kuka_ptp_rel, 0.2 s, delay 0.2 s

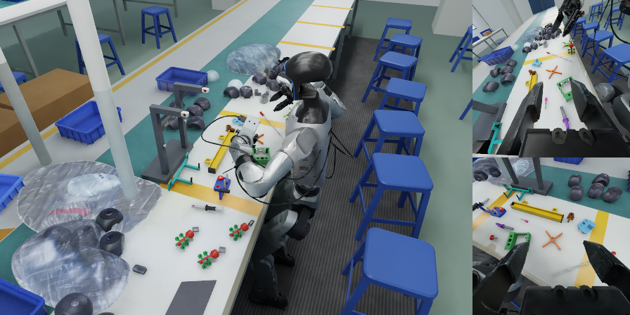R joints 29 -38 -70 -46 34 69 67, 160 -283 176, 74 32 -60, 35 -93 -6, 82. L joints -55 73 -57 -36 -53 6 -30, 199 -24 188, 0 -95 -32, -96 8 -26, 39. Camera -34 966 893, 22 -75 -63, -96 -28 0

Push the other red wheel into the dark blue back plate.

L: PTP_REL {A1 6.35, A2 1.58, A3 -4.81, A4 -5.27, A5 1.10, A6 6.10, A7 11.50}
L: GRIP(39.1)
